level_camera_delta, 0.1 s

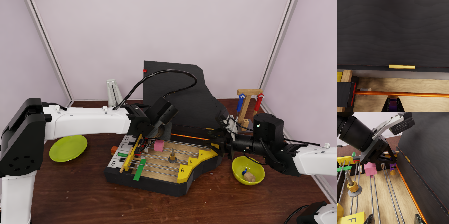R 137 460 431, -86 26 45, 47 1 88, 45. L -31 503 517, 15 71 69, 98 0 -22, 8. Camera 630, 0 62 78, 100 1 0

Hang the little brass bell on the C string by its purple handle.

R500500500500500500501 L500499501499501501492
